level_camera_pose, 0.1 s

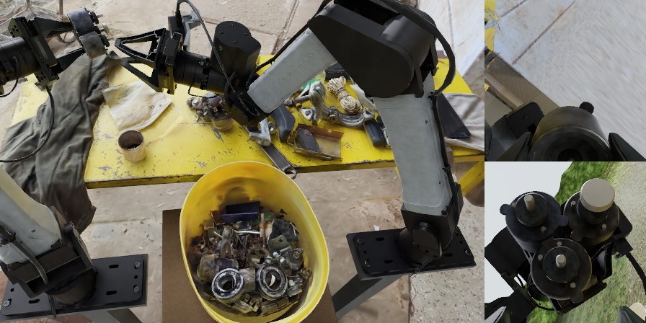R -172 382 485, -98 -16 12, -11 94 32, 54. L -260 382 517, 68 13 72, -41 -75 52, 38. Camera 567, 5 82 57, 100 -6 0
R457596371402484512489594532054 L435596379568513572459425552038

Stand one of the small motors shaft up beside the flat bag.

R455596371402485511489594532054 L435596379568513572459425552000
